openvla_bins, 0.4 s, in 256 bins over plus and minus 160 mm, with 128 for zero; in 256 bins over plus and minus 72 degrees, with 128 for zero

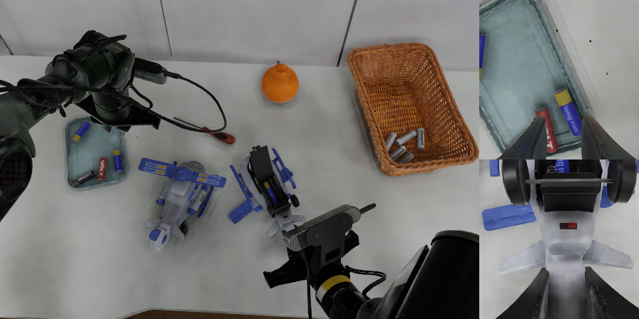R 91 130 728, -35 -39 85, 90 -37 21, 16. L -231 -62 789, -20 37 91, 96 27 11, 21. Camera 761, 0 -48 -88

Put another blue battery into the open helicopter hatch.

128 128 128 128 128 128 1 75 126 164 120 135 143 53
